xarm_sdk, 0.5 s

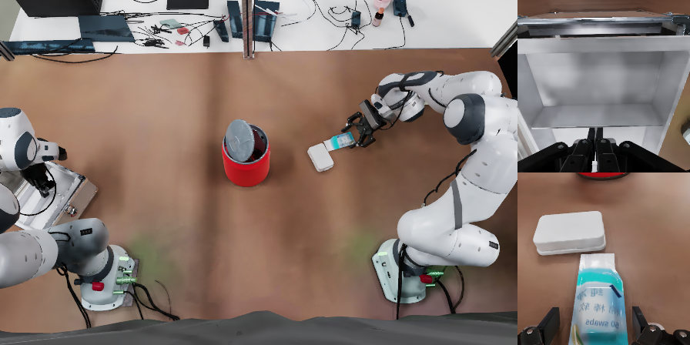R 498 -402 17, -21 67 -71, 96 29 -1, 80. L 230 734 143, -35 15 -92, -44 -90 2, 3. Camera -181 3 1245, 40 -2 -92, -2 -100 1
right.set_servo_cartesian([498.4, -402.0, 16.9, -179.3, -44.9, 106.1])
right.set_gripper_position(772)
left.set_servo_cartesian([230.0, 734.3, 143.4, 178.8, 22.3, -26.6])
left.set_gripper_position(27)

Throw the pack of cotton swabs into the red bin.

right.set_servo_cartesian([501.0, -401.2, 18.5, -179.7, -45.0, 106.1])
left.set_servo_cartesian([233.0, 733.2, 136.5, 178.7, 25.8, -26.6])
left.set_gripper_position(0)
